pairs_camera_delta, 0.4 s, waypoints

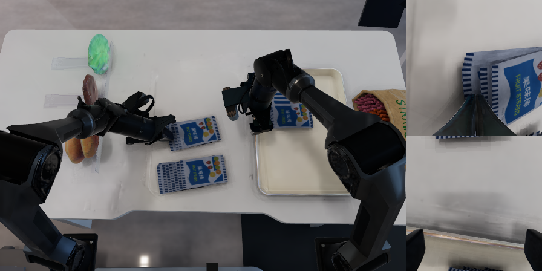R 124 -53 880, -7 38 92, -16 -92 37, 86. L -92 0 901, 57 19 80, 79 -37 -48, 0. Camera 857, -1 -36 -93

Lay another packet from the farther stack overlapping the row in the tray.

R: position x=-61 y=+13 z=+7 rotation rx=-1.1 ry=-2.1 rz=-1.5 grip=+1 | L: position x=+0 y=+3 z=+2 rotation rx=-0.5 ry=-0.8 rz=+1.0
